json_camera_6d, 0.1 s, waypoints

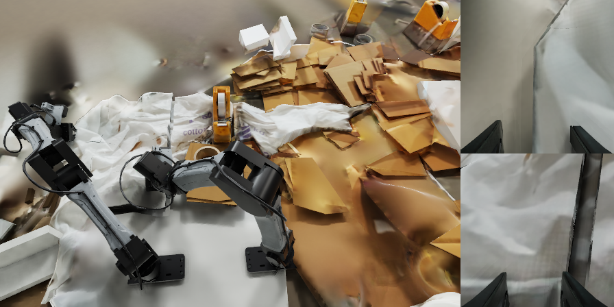R -239 80 900, -40 2 91, 91 -5 40, 40. L -620 -81 1040, 1 -7 100, 100 -2 -1, 47. Camera 838, -1 -57 -82
{"right": {"position": [-0.239, 0.080, 0.900], "rotation": [-0.050, -0.999, -0.005, 0.914, -0.048, 0.404], "gripper": 0.040}, "left": {"position": [-0.620, -0.081, 1.040], "rotation": [-0.016, -0.998, -0.067, 1.000, -0.015, -0.008], "gripper": 0.047}}

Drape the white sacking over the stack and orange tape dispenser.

{"right": {"position": [-0.234, 0.080, 0.901], "rotation": [-0.076, -0.997, 0.018, 0.927, -0.064, 0.371], "gripper": 0.040}, "left": {"position": [-0.617, -0.077, 1.046], "rotation": [-0.012, -0.999, -0.052, 1.000, -0.011, -0.024], "gripper": 0.047}}
